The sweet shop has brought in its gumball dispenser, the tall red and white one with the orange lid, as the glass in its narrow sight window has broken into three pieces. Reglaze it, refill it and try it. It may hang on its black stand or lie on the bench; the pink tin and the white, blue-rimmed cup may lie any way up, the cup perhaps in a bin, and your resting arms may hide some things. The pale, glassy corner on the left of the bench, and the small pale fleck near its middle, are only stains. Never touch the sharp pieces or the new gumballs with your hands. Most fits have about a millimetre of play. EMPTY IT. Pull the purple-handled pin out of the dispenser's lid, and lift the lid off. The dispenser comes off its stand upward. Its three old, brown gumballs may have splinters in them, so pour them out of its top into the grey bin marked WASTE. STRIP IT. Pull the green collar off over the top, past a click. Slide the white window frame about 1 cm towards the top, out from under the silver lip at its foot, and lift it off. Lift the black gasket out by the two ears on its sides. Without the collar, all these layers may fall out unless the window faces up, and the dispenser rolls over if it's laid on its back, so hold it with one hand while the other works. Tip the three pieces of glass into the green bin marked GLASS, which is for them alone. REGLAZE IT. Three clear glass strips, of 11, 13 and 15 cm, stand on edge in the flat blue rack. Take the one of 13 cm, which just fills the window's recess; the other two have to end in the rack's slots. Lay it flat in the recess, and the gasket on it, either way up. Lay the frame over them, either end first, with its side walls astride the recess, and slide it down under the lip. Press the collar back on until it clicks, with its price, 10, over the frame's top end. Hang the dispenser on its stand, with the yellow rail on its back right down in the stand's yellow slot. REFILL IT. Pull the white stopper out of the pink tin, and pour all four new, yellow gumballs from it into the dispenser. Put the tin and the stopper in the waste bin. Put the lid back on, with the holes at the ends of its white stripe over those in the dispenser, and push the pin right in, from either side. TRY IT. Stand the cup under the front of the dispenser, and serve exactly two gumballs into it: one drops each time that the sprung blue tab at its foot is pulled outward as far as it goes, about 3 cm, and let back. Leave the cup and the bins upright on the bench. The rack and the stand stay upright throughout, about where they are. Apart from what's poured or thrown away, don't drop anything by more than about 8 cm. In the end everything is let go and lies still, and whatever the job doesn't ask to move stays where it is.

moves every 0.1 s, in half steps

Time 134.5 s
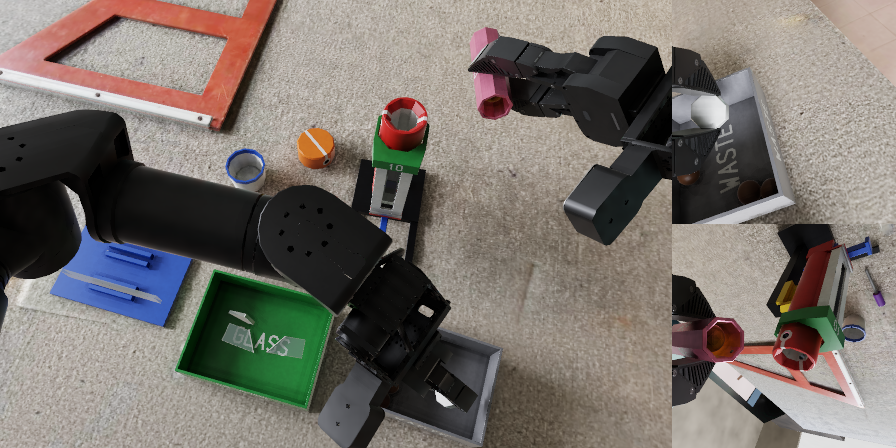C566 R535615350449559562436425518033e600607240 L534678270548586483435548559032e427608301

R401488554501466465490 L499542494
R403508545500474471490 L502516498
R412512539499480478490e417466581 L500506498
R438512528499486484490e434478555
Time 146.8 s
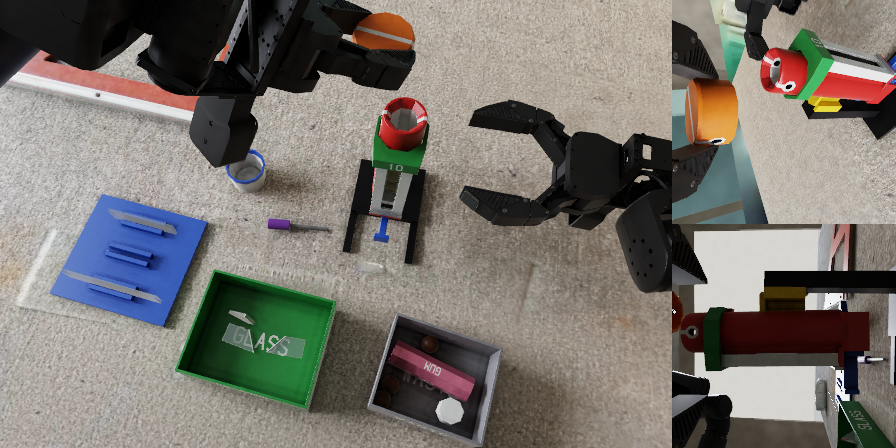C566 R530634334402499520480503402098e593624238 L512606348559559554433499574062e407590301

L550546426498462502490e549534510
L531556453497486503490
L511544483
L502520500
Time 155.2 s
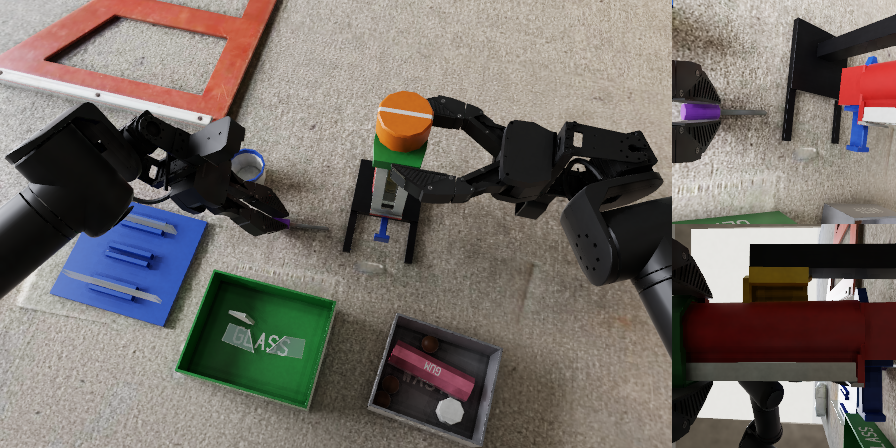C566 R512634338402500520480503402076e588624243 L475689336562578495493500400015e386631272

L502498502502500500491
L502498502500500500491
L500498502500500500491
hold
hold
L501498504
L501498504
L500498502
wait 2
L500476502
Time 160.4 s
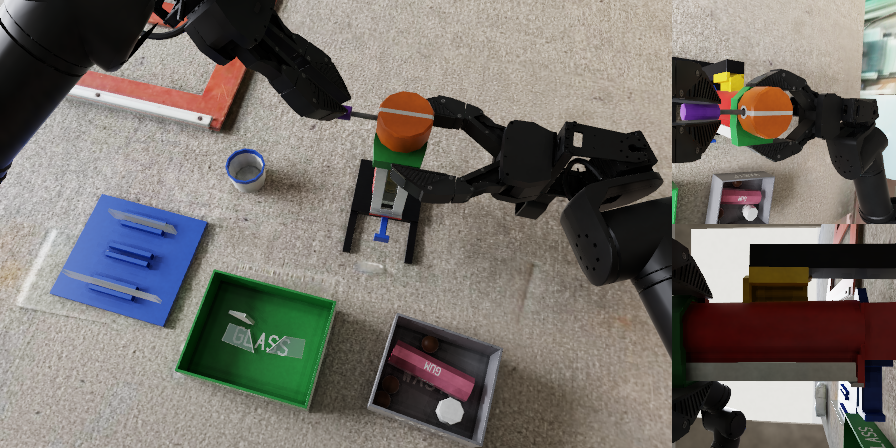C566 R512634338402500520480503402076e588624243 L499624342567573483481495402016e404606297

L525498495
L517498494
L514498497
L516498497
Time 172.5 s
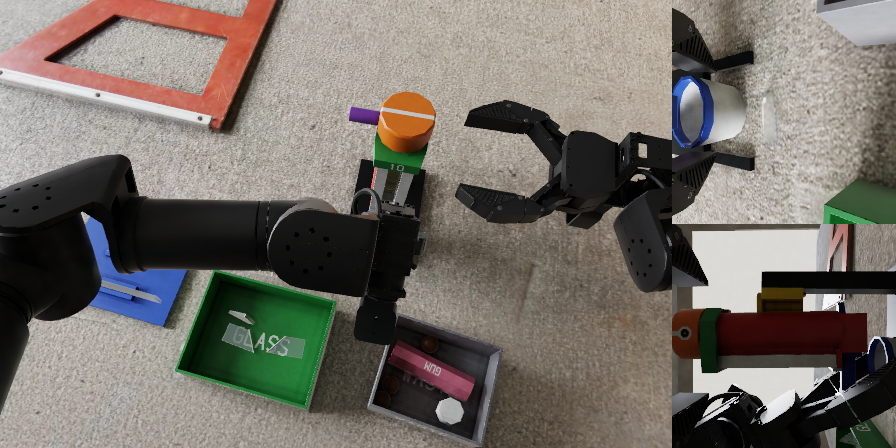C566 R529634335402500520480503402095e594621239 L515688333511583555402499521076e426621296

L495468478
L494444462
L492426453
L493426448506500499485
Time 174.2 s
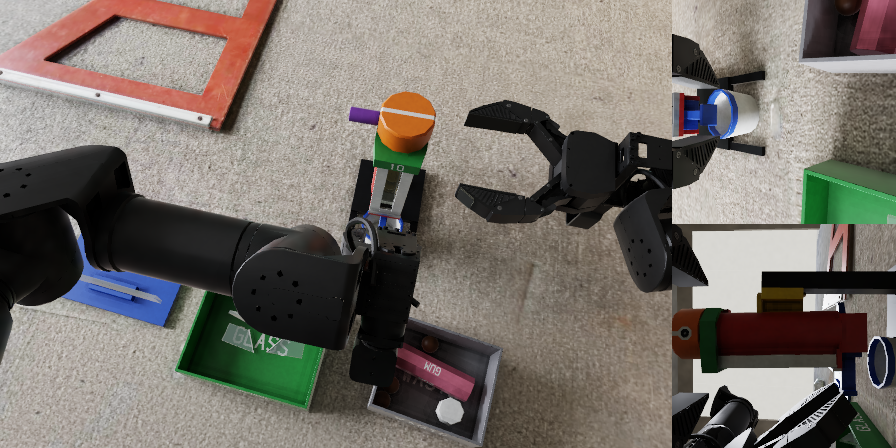C566 R529634335402500520480503402095e594621239 L513673322512579560402499520046e424617298

L497522517
L498514509502500502462
L498506502502500502462
L500504498500500500471
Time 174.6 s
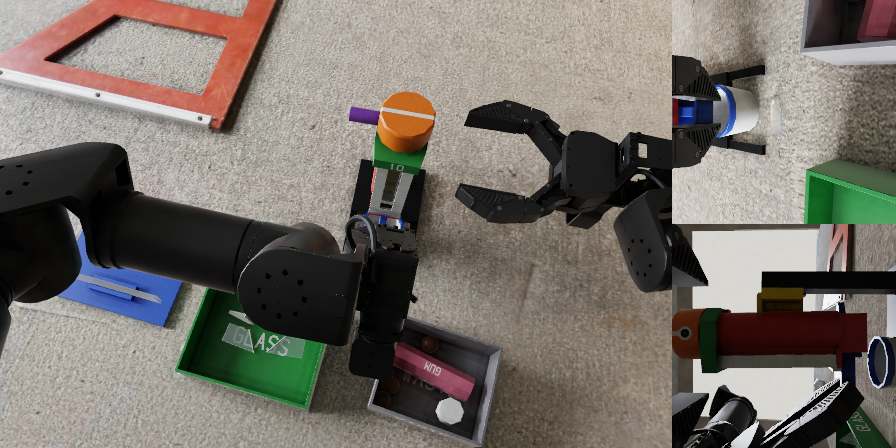C566 R529634335402500520480503402095e594621239 L513675324511578561402499520022e424615298

L500502498500500500488e504482507
L500502498500500500487e504478509
L498502498500502502487
hold
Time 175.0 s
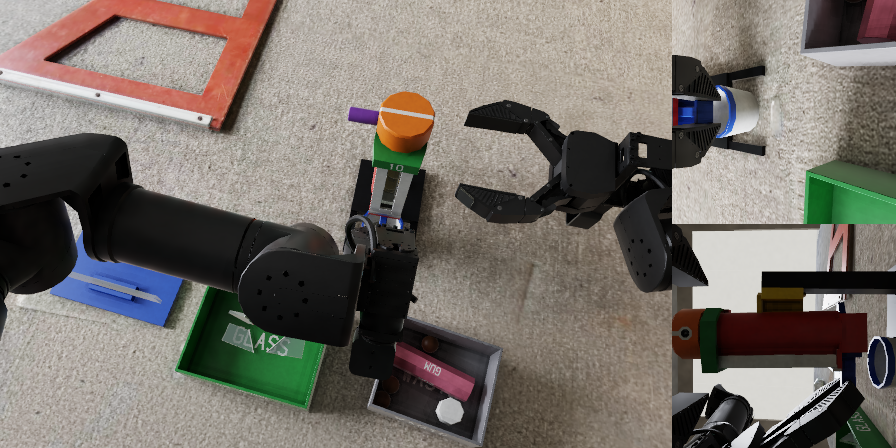C566 R529634335402500520480503402095e594621239 L513675324512578561402499520022e424613299

hold
hold
hold
hold
L497502484
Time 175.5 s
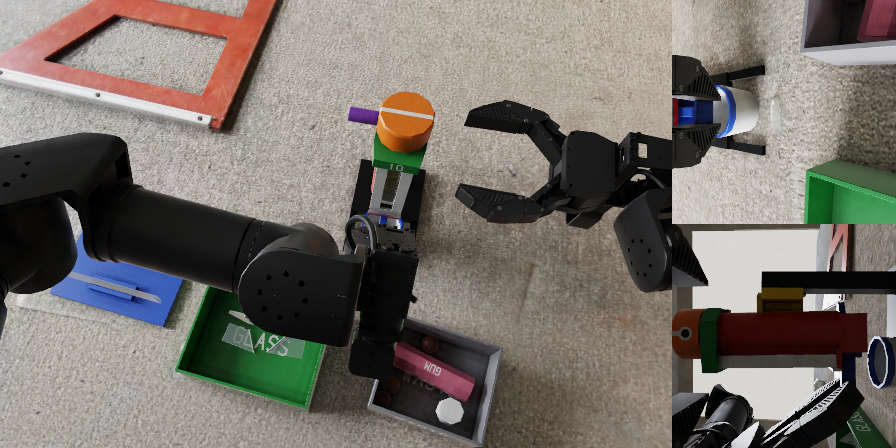C566 R529634335402500520480503402095e594621239 L513675324511578561402499520022e424613299

L493502469
L494502462
L494502464
L497500476e503490505
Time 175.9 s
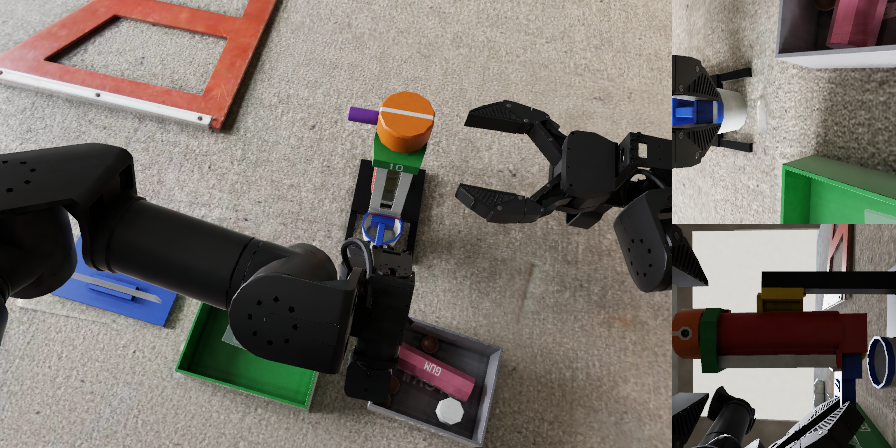C566 R529634335402500520480503402095e594621239 L511675318511578561402499520022e424614299

L499500486e506482507
L499500494
L499500496
L500500498
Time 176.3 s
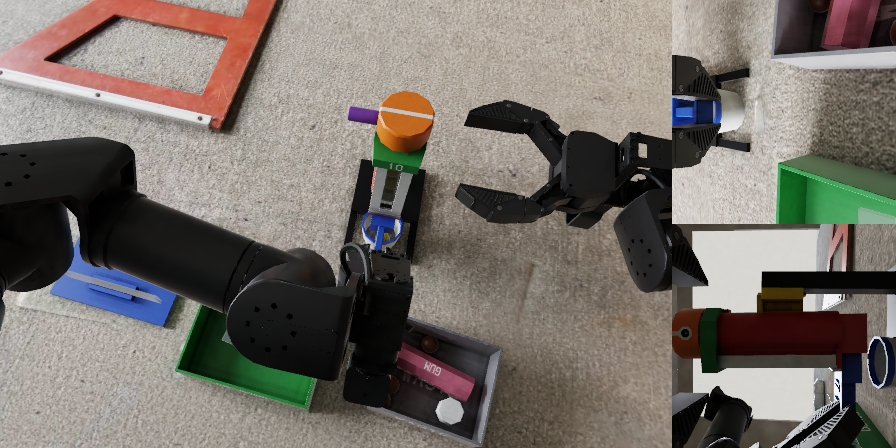C566 R529634335402500520480503402095e594621239 L511675317511578561402499520022e424612300

L502500500e506482507
L505500515e508474509
L504502530
L506500536
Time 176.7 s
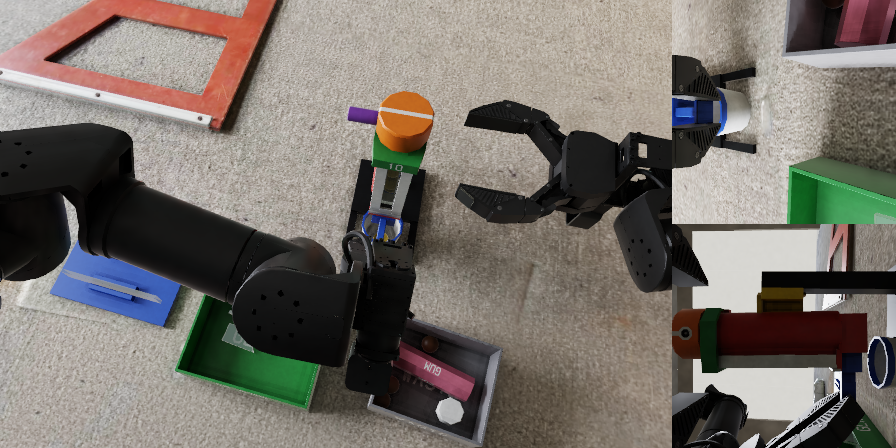C566 R529634335402500520480503402095e594621239 L512675321512578561402499520022e425608301

L507500531
L504500518
L501500506
hold
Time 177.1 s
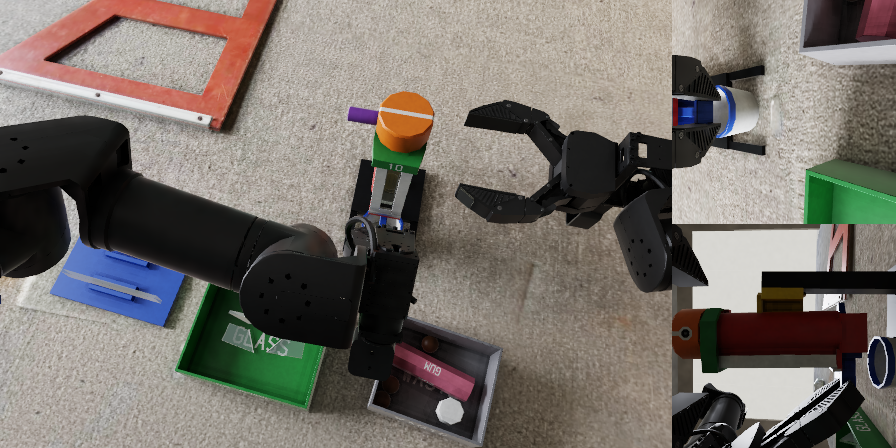C566 R529634335402500520480503402095e594621239 L513675324512578561402499520022e425607301

hold
hold
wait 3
L497502484
L493502469
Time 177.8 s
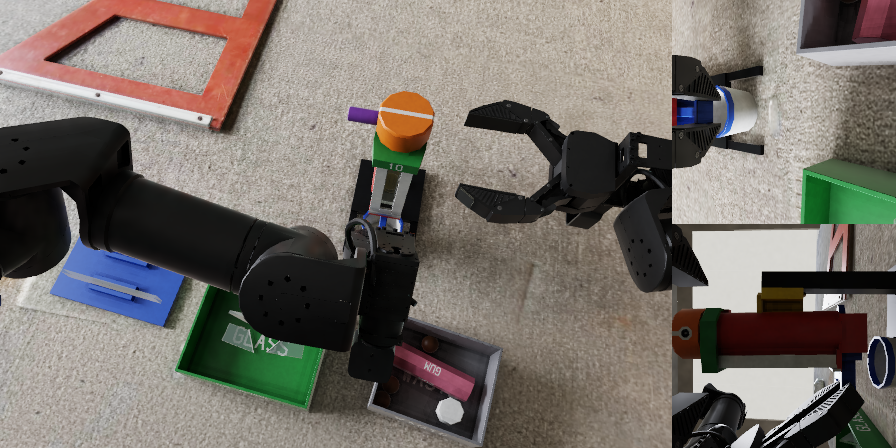C566 R529634335402500520480503402095e594621239 L512675322511578561402499520022e425608301

L492502463
L494502464
L497500478e505490503
L497502488e505482505
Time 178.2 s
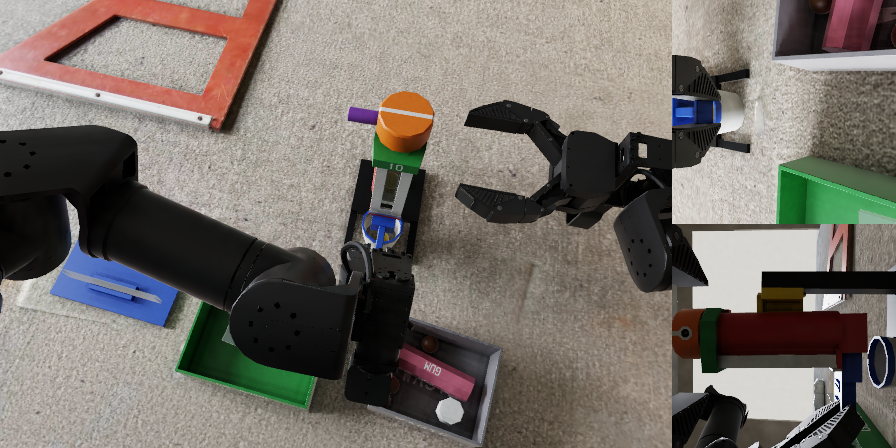C566 R529634335402500520480503402095e594621239 L511675317511578561402499520022e425608301

L497500495
L497500497
L500500498
hold
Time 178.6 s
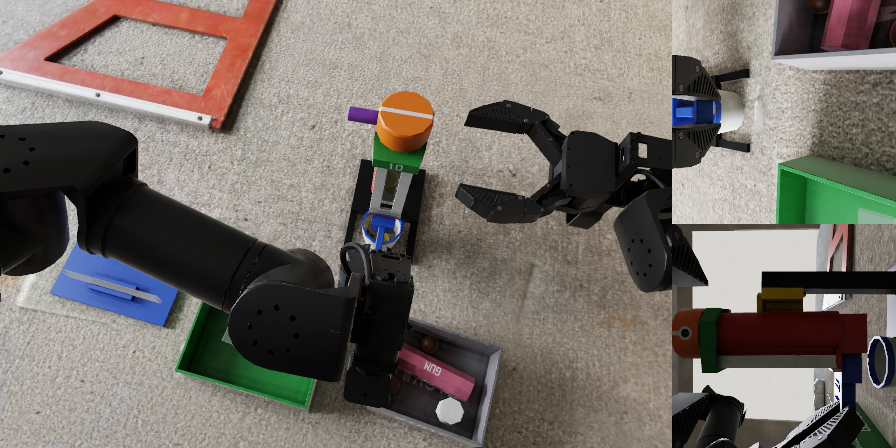C566 R529634335402500520480503402095e594621239 L511675317512578561402499520022e426606301

L503500516e508476507
L507500531e508470509
L504500538
L504500536
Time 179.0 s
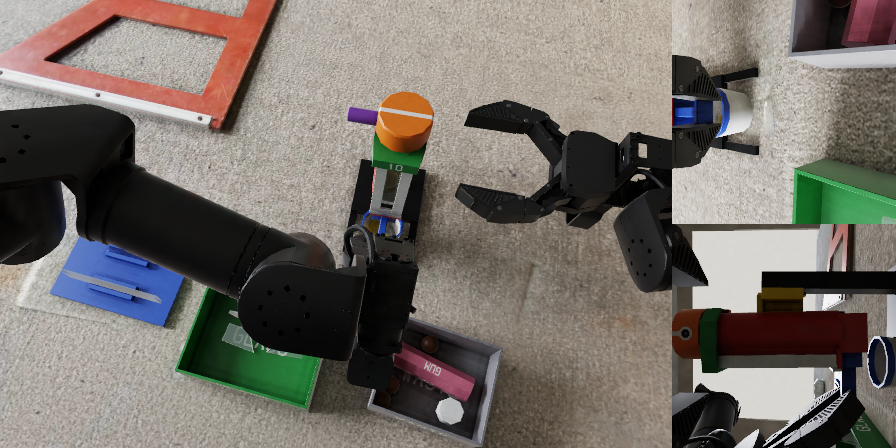C566 R529634335402500520480503402095e594621239 L513675322512579561402499520022e427603302

L503500522
L500500508
hold
hold
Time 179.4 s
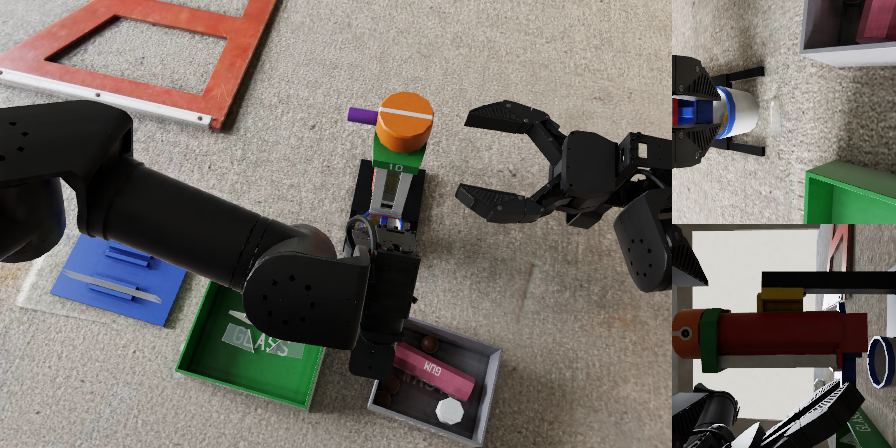C566 R529634335402500520480503402095e594621239 L513675324512578561402499520022e427602302

hold
L498502500500500500526
L498502500500500500526
L500500500500500500522
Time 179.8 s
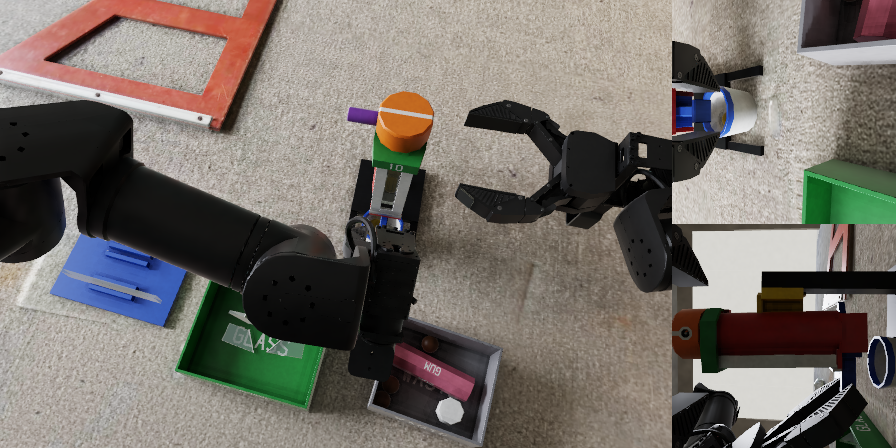C566 R529634335402500520480503402095e594621239 L513676324512579561402499520042e427602302

L500498502500500500509
hold
L502496502
L499484484e505482503
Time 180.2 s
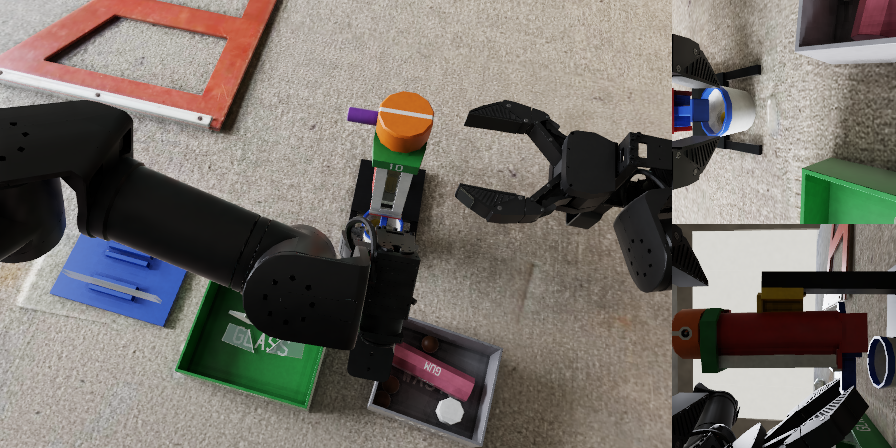C566 R529634335402500520480503402095e594621239 L512675323511579560402498520047e427602302

L494470464e503478503
L494454444
L491448430
L496456444
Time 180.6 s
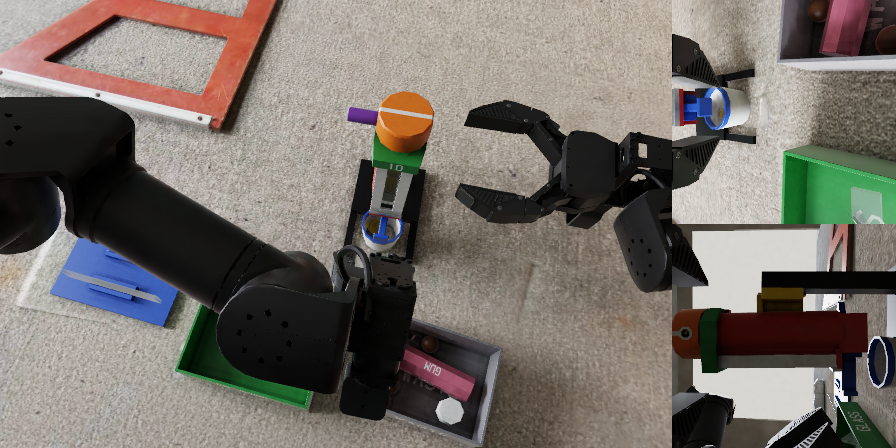C566 R529634335402500520480503402095e594621239 L509668312510579560402497520047e427599303

L500466461
L503480483e511474504
L507490494e511476504
L503494503
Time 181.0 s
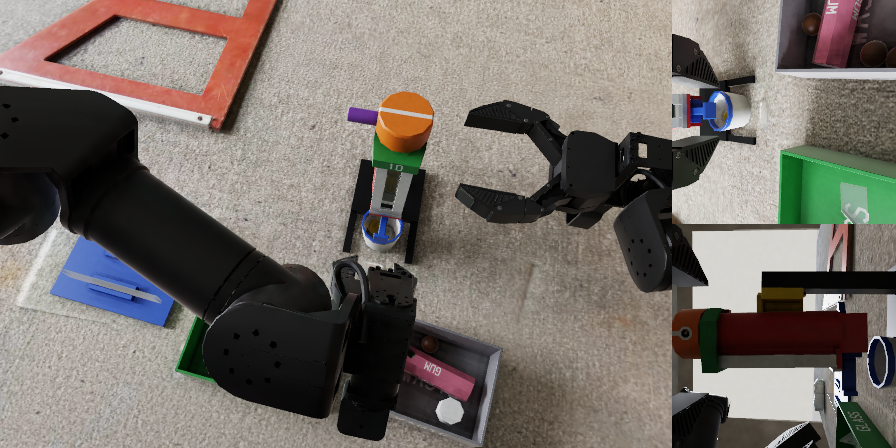C566 R529634335402500520480503402095e594621239 L509665308511579561402498520047e428596304

hold
L502496502
hold
hold
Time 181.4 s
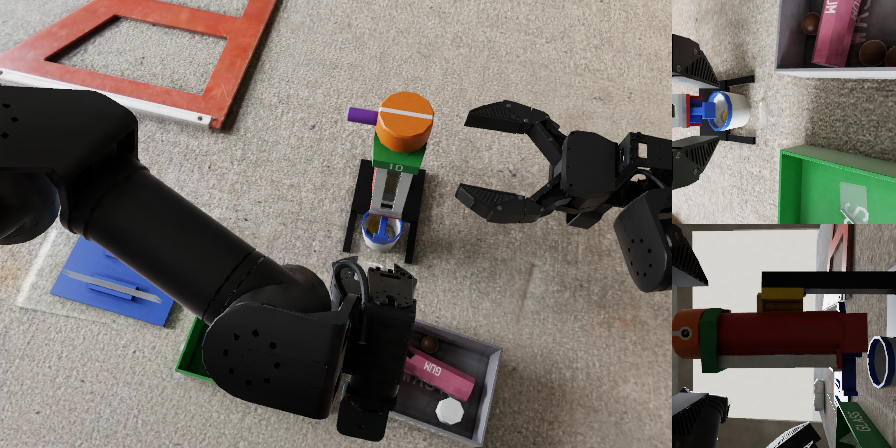C566 R529634335402500520480503402095e594621239 L509665308511579561402498520047e428596304

hold
hold
hold
hold
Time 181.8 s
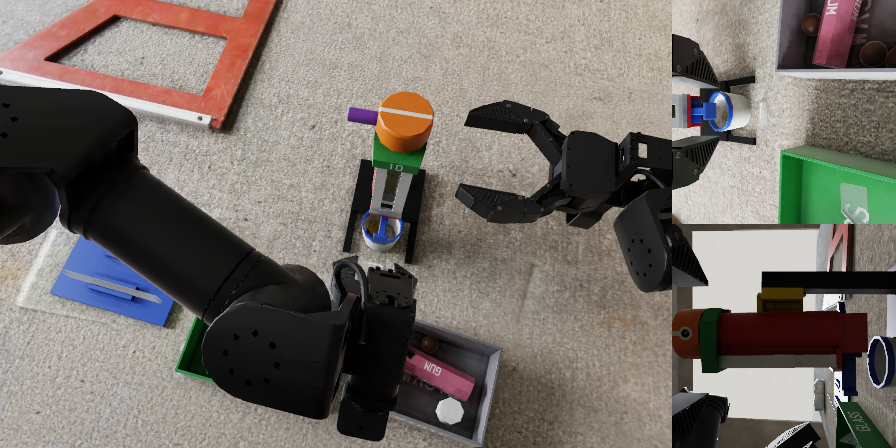C566 R529634335402500520480503402095e594621239 L509665308511579561402498520047e428596304

hold
hold
hold
hold
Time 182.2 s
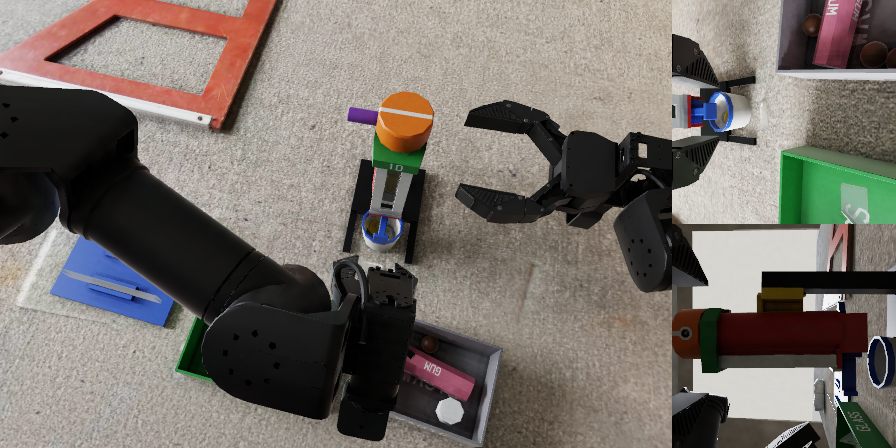C566 R529634335402500520480503402095e594621239 L510665308511579561402498520047e428596304

done
